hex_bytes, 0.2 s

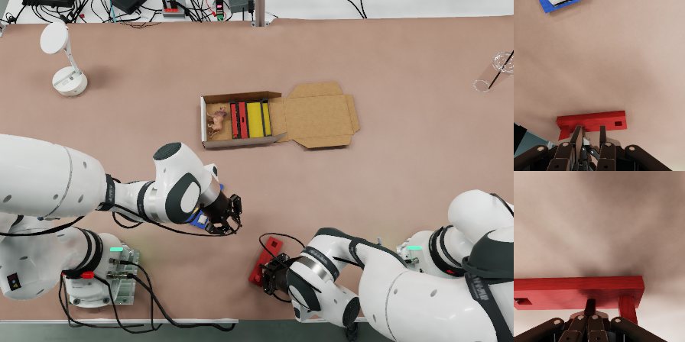R 7 1007 46, -54 78 30, -48 0 -88, 0. L -76 916 156, 39 86 -34, 62 3 79, 24. Camera 1037, -1 94 34, 100 1 0

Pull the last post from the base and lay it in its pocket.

800800800800800800FFF7376F486779D6F3771BD0
